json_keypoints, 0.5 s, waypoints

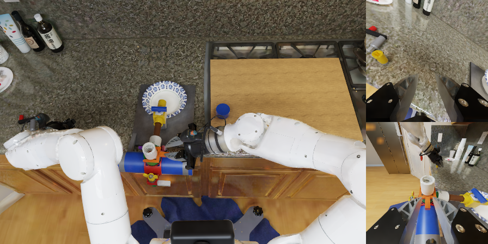R 347 103 202, 7 86 -50, 100 -7 1, 23. L 516 510 89, 68 4 -73, 38 -87 31, 38. Camera -12 0 1031, 49 6 -87, 0 -100 -7
{"right": {"points": [339.2, -0.8, 261.6, 325.5, 104.3, 201.4, 368.5, 101.2, 201.7]}, "left": {"points": [434.2, 505.1, 176.6, 527.3, 484.5, 98.2, 505.1, 535.1, 80.0]}}

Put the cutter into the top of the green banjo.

{"right": {"points": [339.4, -0.8, 261.7, 325.6, 104.3, 201.5, 368.6, 101.3, 201.8]}, "left": {"points": [414.5, 593.1, 176.1, 503.1, 606.9, 91.0, 475.4, 658.7, 90.8]}}
